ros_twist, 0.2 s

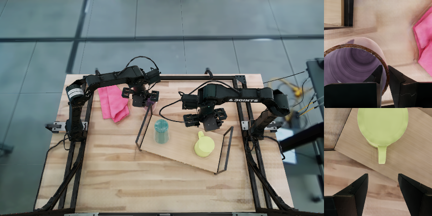R 11 -176 166, -18 -3 -98, -20 98 0, 41. L 182 125 90, 2 0 -100, 14 99 0, 6. Camera -303 13 1038, 42 0 -91, 0 -100 0

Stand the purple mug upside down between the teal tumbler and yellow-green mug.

right_twist: {linear: {x: 0.002, y: 0.007, z: 0.003}, angular: {x: 0.05, y: 0.01, z: 0.01}}
right_gripper: {position: 0.042}
left_twist: {linear: {x: 0.000, y: 0.000, z: 0.000}, angular: {x: 0.00, y: 0.00, z: 0.00}}
left_gripper: {position: 0.000}
